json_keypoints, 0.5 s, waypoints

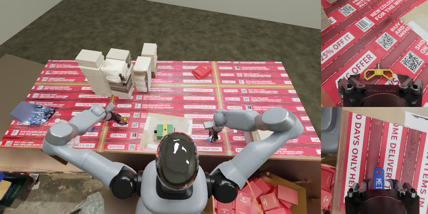R 378 -287 12, 0 0 -100, 99 14 0, 47. L 524 357 13, 34 -36 -87, -73 -68 0, 87. Camera -154 36 1192, 56 3 -83, 3 -100 -2
{"right": {"points": [377.3, -286.7, 132.1, 344.8, -291.4, 11.9, 410.8, -282.3, 12.2]}, "left": {"points": [482.9, 400.3, 117.0, 485.1, 320.3, 12.9, 562.8, 393.2, 13.0]}}

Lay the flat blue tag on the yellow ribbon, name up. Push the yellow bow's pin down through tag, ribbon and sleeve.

{"right": {"points": [375.7, -286.0, 133.5, 356.0, -289.0, 13.5, 396.2, -283.2, 13.6]}, "left": {"points": [482.1, 400.2, 116.8, 494.8, 329.6, 12.7, 552.2, 384.3, 12.8]}}
